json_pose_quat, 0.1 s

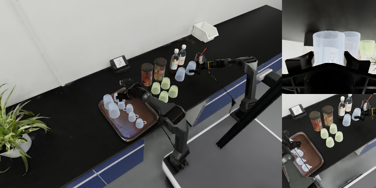R 514 -282 81, 69 58 -43, -67 74 -7, 68. L 464 359 178, 54 -1 -84, 18 98 11, 79. Camera -121 618 1002, 53 -33 -78, -53 -85 0
{"right": {"position": [0.514, -0.282, 0.081], "rotation": [0.508, -0.318, 0.783, 0.165], "gripper": 0.068}, "left": {"position": [0.464, 0.359, 0.178], "rotation": [0.280, 0.104, 0.954, 0.027], "gripper": 0.079}}

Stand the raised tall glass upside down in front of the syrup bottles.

{"right": {"position": [0.523, -0.282, 0.063], "rotation": [0.505, -0.313, 0.783, 0.182], "gripper": 0.028}, "left": {"position": [0.478, 0.420, 0.157], "rotation": [0.274, -0.003, 0.961, 0.023], "gripper": 0.078}}
